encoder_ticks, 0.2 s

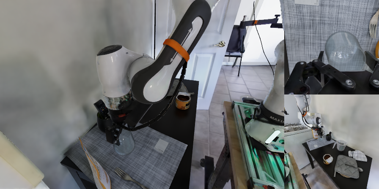R joints 9 28 18 -116 -14 142 41, 537 266 90, -1 0 -100, 11 99 0, 81. Camera 315 571 530, 34 -76 -55, -92 -38 -4
2148,2365,2247,728,1891,3668,2520,81

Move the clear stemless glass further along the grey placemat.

2146,2361,2252,726,1895,3665,2515,81
